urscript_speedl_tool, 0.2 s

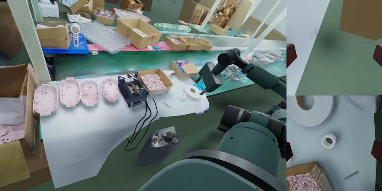R 512 482 614, 6 98 19, 16 18 -97, 86. L -465 828 -148, -38 84 39, 72 0 69, 86. Base. Head -47 55. Camera 641, 21 72 67, 96 -28 0

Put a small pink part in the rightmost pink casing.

speedl(in_tool([0.000, 0.000, 0.000, 0.00, 0.00, 0.00]), a=5) # right
rq_move(0) # right
speedl(in_tool([0.000, 0.000, 0.000, 0.00, 0.00, 0.00]), a=5) # left
rq_move(0) # left
set_base([0.049, 0.005, 0.10])
set_head([0.00, 0.00])
